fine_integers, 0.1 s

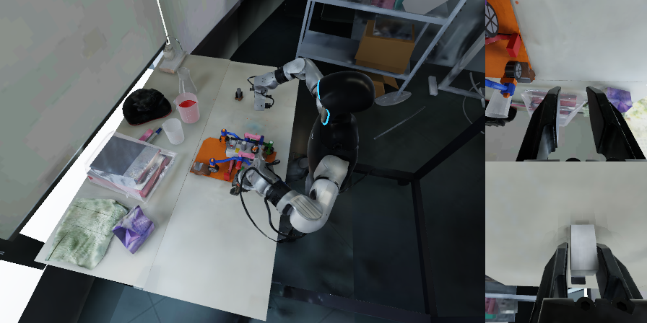R 269 -398 18, 3 -42 -91, 100 7 0, 20. L 294 173 147, 49 -2 -87, 4 100 0, 21. Camera 200 532 902, 9 -53 -85, -99 -16 0
26913,-39813,1800,19012,20436,-4226,1994,29384,17332,14735,503,26274,-190,2133

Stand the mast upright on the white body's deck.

26668,-39822,2071,19022,20501,-4299,0,29384,17339,14739,499,26274,-190,2244
